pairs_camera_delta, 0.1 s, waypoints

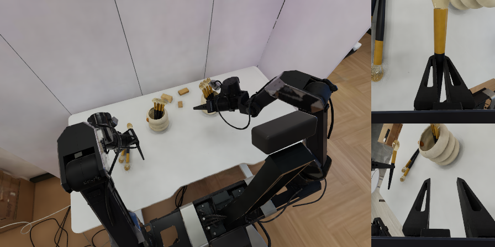R 54 -70 798, -86 7 51, 49 -18 85, 36. L -213 77 770, 33 10 94, 80 -56 -22, 12. Camera 802, 0 -55 -83

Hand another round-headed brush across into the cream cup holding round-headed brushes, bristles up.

R: position x=-36 y=+27 z=-20 rotation rx=-6.9 ry=-4.1 rz=+0.3 grip=+1 | L: position x=+47 y=-14 z=-8 rotation rx=+6.4 ry=+9.1 rz=+7.6 grip=-12
